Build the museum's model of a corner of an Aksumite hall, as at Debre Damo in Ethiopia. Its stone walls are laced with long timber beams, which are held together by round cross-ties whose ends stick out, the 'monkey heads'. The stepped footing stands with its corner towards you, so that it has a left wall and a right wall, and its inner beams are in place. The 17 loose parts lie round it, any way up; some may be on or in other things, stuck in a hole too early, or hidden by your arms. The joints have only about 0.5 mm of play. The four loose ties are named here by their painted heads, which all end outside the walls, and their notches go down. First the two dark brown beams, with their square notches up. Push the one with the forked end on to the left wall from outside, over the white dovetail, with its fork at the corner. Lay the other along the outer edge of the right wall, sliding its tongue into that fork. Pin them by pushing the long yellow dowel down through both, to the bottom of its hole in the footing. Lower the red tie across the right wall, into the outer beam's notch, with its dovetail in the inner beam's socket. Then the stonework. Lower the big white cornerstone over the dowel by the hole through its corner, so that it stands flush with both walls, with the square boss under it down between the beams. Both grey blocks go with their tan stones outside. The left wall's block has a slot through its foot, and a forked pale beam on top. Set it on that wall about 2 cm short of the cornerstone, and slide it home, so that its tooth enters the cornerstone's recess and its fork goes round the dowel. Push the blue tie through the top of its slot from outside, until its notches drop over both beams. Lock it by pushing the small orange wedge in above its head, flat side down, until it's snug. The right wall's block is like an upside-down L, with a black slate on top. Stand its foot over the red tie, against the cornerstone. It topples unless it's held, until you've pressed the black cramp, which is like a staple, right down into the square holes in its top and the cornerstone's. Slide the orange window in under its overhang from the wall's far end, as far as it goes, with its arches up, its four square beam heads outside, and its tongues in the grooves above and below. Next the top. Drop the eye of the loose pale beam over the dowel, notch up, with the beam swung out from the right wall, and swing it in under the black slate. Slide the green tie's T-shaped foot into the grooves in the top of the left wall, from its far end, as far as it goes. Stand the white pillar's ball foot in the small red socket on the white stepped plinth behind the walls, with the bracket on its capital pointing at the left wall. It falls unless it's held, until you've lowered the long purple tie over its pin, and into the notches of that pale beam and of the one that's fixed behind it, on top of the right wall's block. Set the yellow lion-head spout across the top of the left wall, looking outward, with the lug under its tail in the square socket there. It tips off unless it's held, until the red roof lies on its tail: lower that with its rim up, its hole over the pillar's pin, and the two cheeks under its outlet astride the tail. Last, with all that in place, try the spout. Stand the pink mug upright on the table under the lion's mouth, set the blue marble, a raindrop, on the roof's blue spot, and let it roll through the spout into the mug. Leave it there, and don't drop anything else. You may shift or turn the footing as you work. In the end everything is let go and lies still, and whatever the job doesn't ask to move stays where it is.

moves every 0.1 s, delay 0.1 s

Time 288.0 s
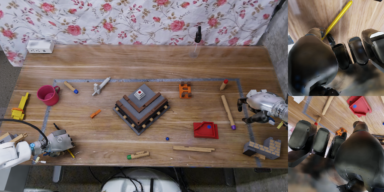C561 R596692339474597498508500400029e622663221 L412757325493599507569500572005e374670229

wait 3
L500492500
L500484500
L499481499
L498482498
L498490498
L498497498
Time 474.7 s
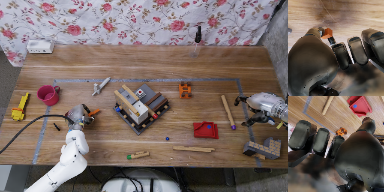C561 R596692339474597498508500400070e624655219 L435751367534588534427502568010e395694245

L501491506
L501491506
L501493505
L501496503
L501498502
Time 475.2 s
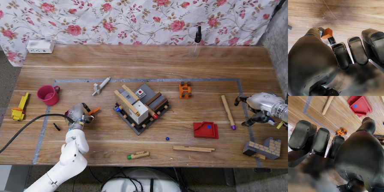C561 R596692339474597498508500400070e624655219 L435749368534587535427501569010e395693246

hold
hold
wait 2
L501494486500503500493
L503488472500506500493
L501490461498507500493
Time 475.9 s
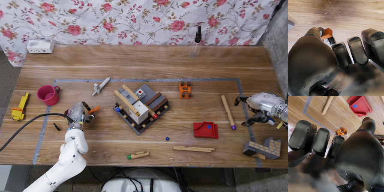C561 R596692339474597498508500400070e624655219 L436743366536586537430499571010e392691243

L500502469497504501493
L501500470497509501493
L505494466497515500494
L500496473497511502494
L500499474497512503494
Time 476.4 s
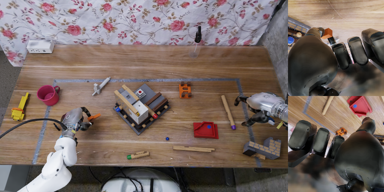C561 R596692339474597498508500400070e624655219 L438738354541586529442500582010e381680235

L507496472497516501494
L509491471498519502494
L511493470497519503494
L522489478496513504494
L531484486496506506494e504509510
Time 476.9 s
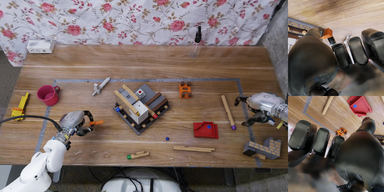C561 R596692339474597498508500400070e624655219 L445732344545588514466502594010e375669233

L535484505499495503494e520541523
L533484523504485499494
L531492527504482498494
L529492529504483497494
L524497529504483498494
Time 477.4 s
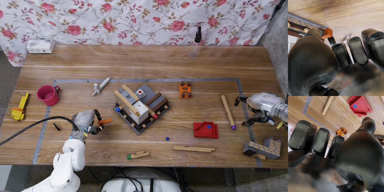C561 R596692339474597498508500400070e624655219 L455730350536590524446499584010e388686243

L520502527504483499494
L518509512500489497494e558542498
L517518506498491496494e549530495
L512523504498492498494
L510521504498493499494
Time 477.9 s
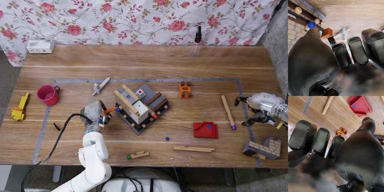C561 R596692339474597498508500400070e624655219 L460730360530588537430494571010e410702248

L508515504499494499494
L506511503499495499494e527511493
L505509502e523509491
L507513499497499498494
L507513498
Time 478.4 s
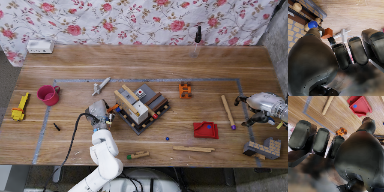C561 R596692339474597498508500400070e624655219 L463732364528588539426494567010e422707247

L504509498
L503508498e517507485
L503506500e520508483
L504512494
L503513492
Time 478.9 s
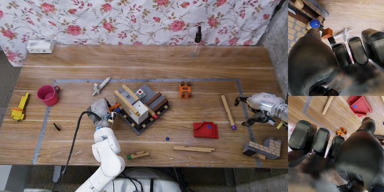C561 R596692339474597498508500400070e624655219 L464733365528588539426494567010e428708245

L500508494
L499507495
L500507495
L500507495
L500506496
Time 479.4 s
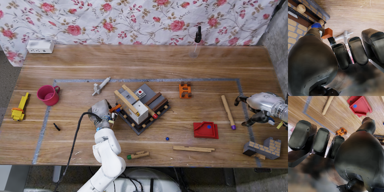C561 R596692339474597498508500400070e624655219 L464734364528588538426495567010e429709244

L500504498
L500502499
hold
hold
L501500500499500502494
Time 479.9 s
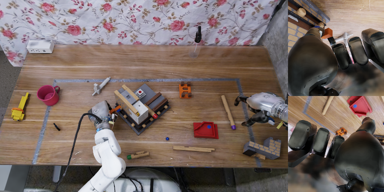C561 R596692339474597498508500400070e624655219 L464735364529588538426496567010e429709244

L501501500498499504494
L503499502e509501503
L502498503e508501499
L501499500
L500502498
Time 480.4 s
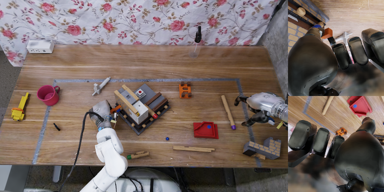C561 R596692339474597498508500400070e624655219 L465735364525590537425494566010e431709245

hold
hold
hold
hold
hold
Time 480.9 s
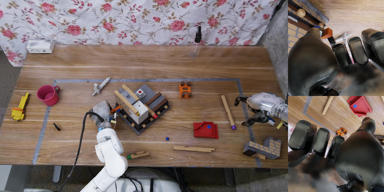C561 R596692339474597498508500400070e624655219 L465735364525590537425494566010e432709244

L502501501
L503501502
L504500504
L505499504e520503491
L506500505e523504489
L505503502
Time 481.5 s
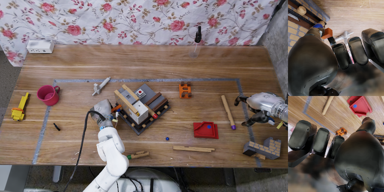C561 R596692339474597498508500400070e624655219 L466735365524590537426493566010e435709244

L503502501
hold
hold
hold
L502500502501500499494
L504501504
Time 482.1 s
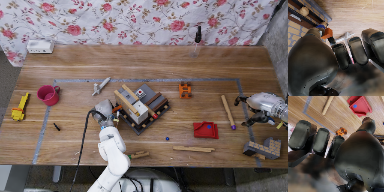C561 R596692339474597498508500400070e624655219 L467735366525589537425494566010e439710242

L505502505501500498494
L505502505e515501493
L505501505e517501494
L506503503
L506501504
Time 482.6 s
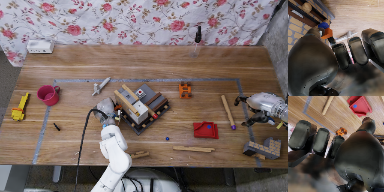C561 R596692339474597498508500400070e624655219 L469736368527589538425494566010e443710241

L506501505
L507501506
L508500507e510498503
L507500504e509499501
L505500502
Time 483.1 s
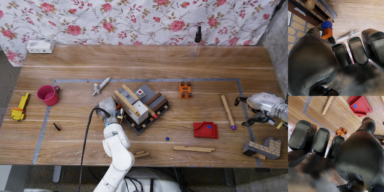C561 R596692339474597498508500400070e624655219 L471736370526589538425494566010e446709242

L503500501
L502500501
L502500501
L502500501
L502500501
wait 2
L501500500501500500515
L500500500501500500515
L499500500500500500510
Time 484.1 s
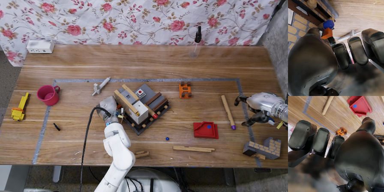C561 R596692339474597498508500400070e624655219 L472736370527588538425495566017e447709242

hold
L497495499
L497491499
L496487497
L495484496
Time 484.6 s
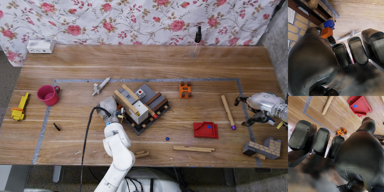C561 R596692339474597498508500400070e624655219 L472735369527589537425495566018e447709242

L494479496
L494477496e500500498
L496484499e502500498
L498493500
L498501499
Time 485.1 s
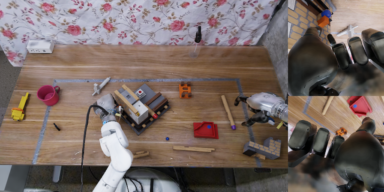C561 R596692339474597498508500400070e624655219 L471727368527588538425494566018e447709242

L498501499
L498501499
L497500499
L498500499
L499501500
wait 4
L489498495500504503500
L478495491500507507500
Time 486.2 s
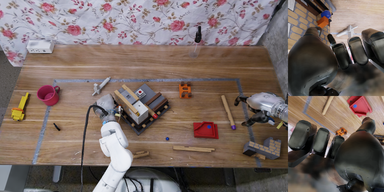C561 R596692339474597498508500400070e624655219 L470727367527589537427494568018e443709241

L470497490500510512500
L471502490499513514500
L471506490499514515500
L470506491500514515500
L471506491500514515500
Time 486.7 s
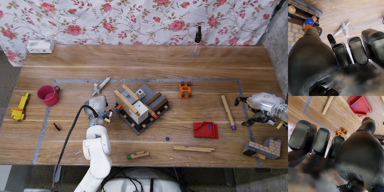C561 R596692339474597498508500400070e624655219 L458727364516593532446481582019e424708236

L470506491499514516500
L470507491499514516500
L470507491500514516500
L471507491499514516500
L472508490499514516500
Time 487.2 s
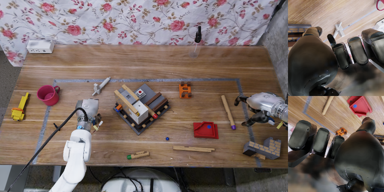C561 R596692339474597498508500400070e624655219 L446731360501596530474472592019e402701231

L471506491499514515500
L471508490499515515500
L471508491499515516500
L471509490499514516500
L471509490499514516500
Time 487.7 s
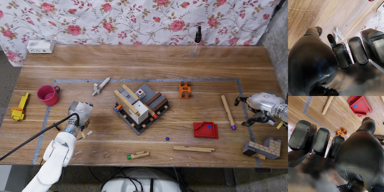C561 R596692339474597498508500400070e624655219 L434733357486594532505469595019e385687227

L471509490498514516500
L472510490498514516500
L472509490499514515500
L472510490498514515500
L472511489498514516500
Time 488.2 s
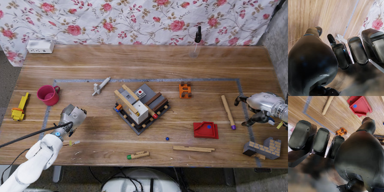C561 R596692339474597498508500400070e624655219 L422736353472589537535474590019e375671227

L472510490498514516500
L473510489498514515500
L473510490498515515500e497490495
L473511490498515515500e499498493
L474511491498512512500
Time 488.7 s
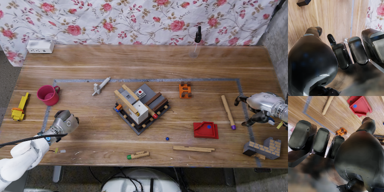C561 R596692339474597498508500400070e624655219 L409740350460579545563488577019e371661227

L478509493499510511500
L483508494499508509500e501502497
L488509496499506506500e503511495
L490507499499503502500
L491500505
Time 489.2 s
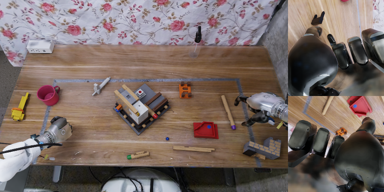C561 R596692339474597498508500400070e624655219 L402746346456575549573498568019e371662225

L492499506501501502500e503510499
L494500505501502503500e504513498
L496499506
L495498506502501501500
L494499505
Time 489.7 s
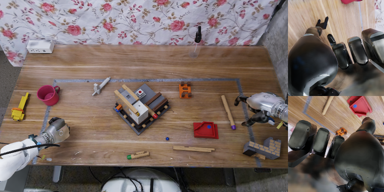C561 R596692339474597498508500400070e624655219 L398748346455574550575500566019e372665224

L497498504
L499497504e502505500
L500496504e502505500
L501495505
L501494506
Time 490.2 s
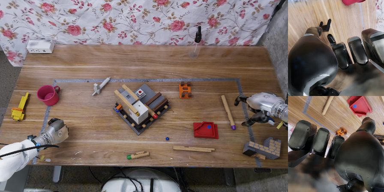C561 R596692339474597498508500400070e624655219 L397749346455574550575501566019e372666224

L501494506
L501495504
L500498502
hold
hold
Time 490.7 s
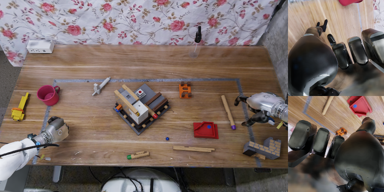C561 R596692339474597498508500400070e624655219 L398747348455573551575500566019e372666224

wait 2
L498506502
L498510504
L497510505
L498504504
L498503504
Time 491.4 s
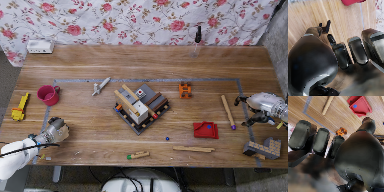C561 R596692339474597498508500400070e624655219 L396751349455573551575500566019e373668225

L499504504
L498506503500501500500e504510502
L498506504e504510502
L498506504
L499502503
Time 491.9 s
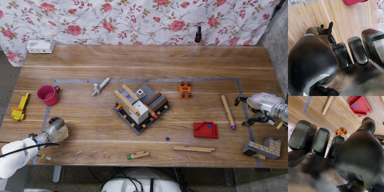C561 R596692339474597498508500400070e624655219 L396754350455573552576501565019e374670226

L499500502
hold
hold
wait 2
L501500500500500500480
L501500500500500500480
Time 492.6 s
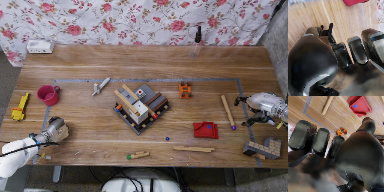C561 R596692339474597498508500400070e624655219 L395754350455573552576500565006e374670227

hold
hold
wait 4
L500490500
L500480500
L498475499
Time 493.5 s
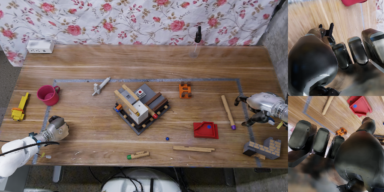C561 R596692339474597498508500400070e624655219 L396749352456573553576499565005e374669227

L498480494
L499491494
L500501494
L500506494
L500505494
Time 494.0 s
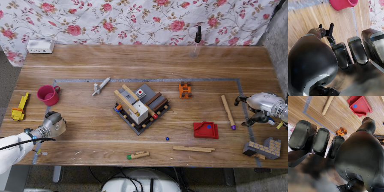C561 R596692339474597498508500400070e624655219 L396742352455572553576499565005e372666226

L499505495
L499505495
L499504496
L500503497
hold
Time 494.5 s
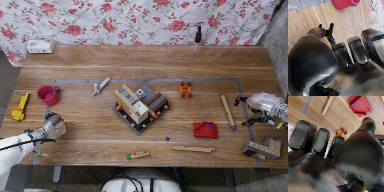C561 R596692339474597498508500400070e624655219 L396744350455573552576500565005e372666226

hold
hold
R507508497499504493465
R514517494498508486465
R516523490498508484487
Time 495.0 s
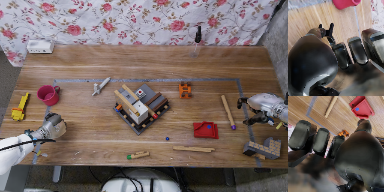C561 R599696338484599498502498400034e624655217 L395744350455573552576500565005e372666226

R518526489498507485500
R514522491498506489500
R514522491498506490500e497510495
R518526490498506489500e497511494
R516525491498506490500
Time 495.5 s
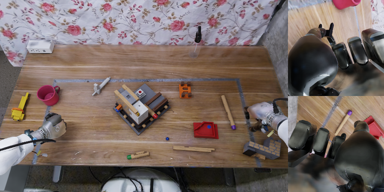C561 R609707334506600495489496401034e623658214 L395744350455573552576500565005e372666226

R516526491498506490500
R518528490498506488500
R517528489497506489500
R516528488497505489500
R519529489497506489500e498507501
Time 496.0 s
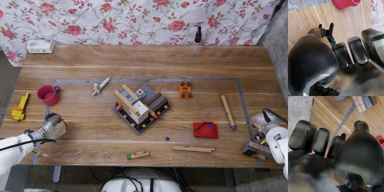C561 R619719330525596491477497403034e623659212 L395744350455573552576500565005e372666226

R518530489497506489500e497509503
R517530490498506490500
R518529490498506490500
R517528490498505491500
R513522492498504493500
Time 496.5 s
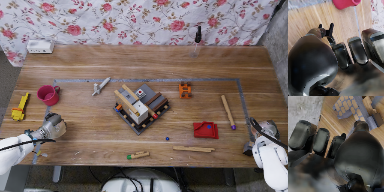C561 R629732325541590484467499406034e622662214 L395744350455573552576500565005e372666226

R510519494498503495500e496513501
R509515496499502497500e495516498
R506514496
R506510498500501499500
R505508498
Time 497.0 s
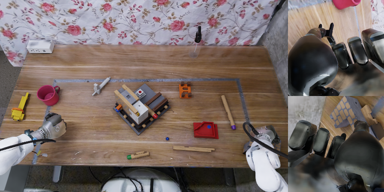C561 R633739323545587482464499407034e621665215 L395744350455573552576500565005e372666226

R504507498500501499500
R505507498
R505507498500501499500e496510498
R504506498e496510498
R502505499
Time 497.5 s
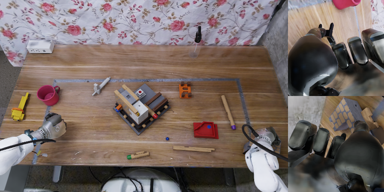C561 R634742322546587481462500407034e620667215 L395744350455573552576500565005e372666226

R501502500
hold
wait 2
R502506499
R503510498
R503512496
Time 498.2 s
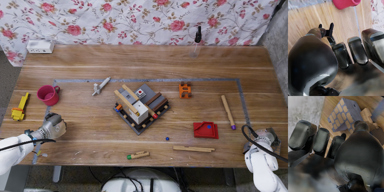C561 R635744322546587481463500407034e619669214 L395744350455573552576500565005e372666226

R501507498
R501505498
R502506499
R503507499
R503508498
